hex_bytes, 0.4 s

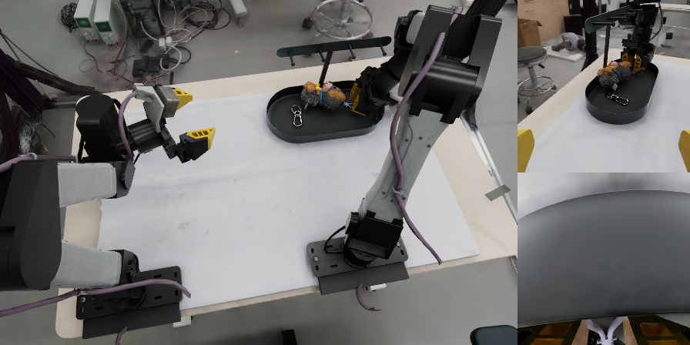R 248 679 536, -43 90 0, -5 -2 -100, 20. L -120 538 399, 84 12 53, 54 -2 -84, 93. Camera 696, 0 89 45, 100 0 0

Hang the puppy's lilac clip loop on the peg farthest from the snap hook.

75D8C85F8881741925EAD800800800800800800003
